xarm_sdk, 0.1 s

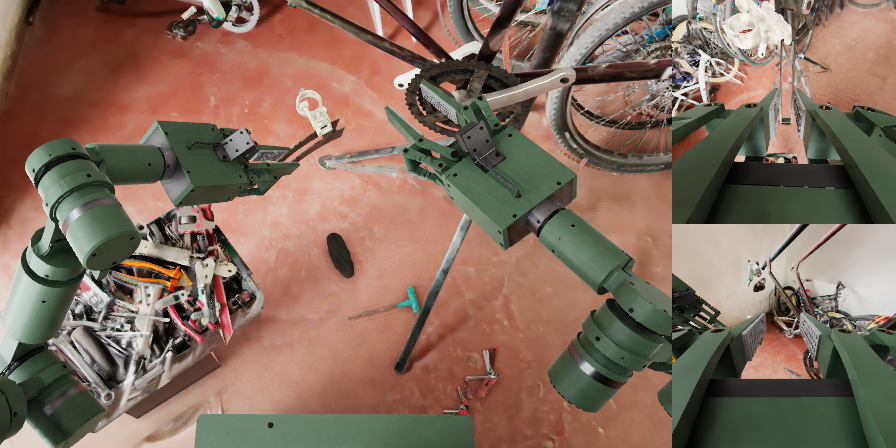R 492 -97 970, 82 50 -29, 56 -81 17, 43. L 505 69 825, 45 -54 -71, -85 -51 -15, 16. Camera 54 -4 1557, 43 0 -90, 0 -100 0
right.set_servo_cartesian([492.1, -97.0, 969.9, 149.4, -70.5, 63.7])
right.set_gripper_position(433)
left.set_servo_cartesian([505.1, 68.7, 825.5, -168.4, -43.7, -67.1])
left.set_gripper_position(163)

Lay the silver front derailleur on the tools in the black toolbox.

right.set_servo_cartesian([492.1, -97.0, 969.9, 149.4, -70.5, 63.5])
right.set_gripper_position(436)
left.set_servo_cartesian([493.6, 116.9, 774.5, -161.7, -39.3, -69.5])
left.set_gripper_position(0)
